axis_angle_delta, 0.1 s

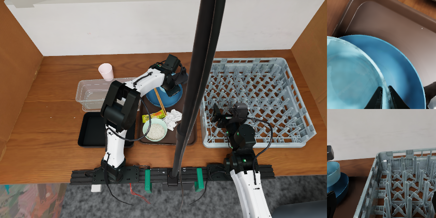R 242 -231 201, 100 8 -6, 7 -99 -12, 93. L 400 -21 107, 31 -30 -90, -89 -44 -16, 5. Camera -174 35 914, 50 0 -87, -2 -100 -1

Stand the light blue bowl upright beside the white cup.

right rotation: 0.15 -0.97 -0.19 0.1
left position: 1.9 1.3 0.2; rotation: 0.01 0.01 1.00 4.6; gripper: 0.0
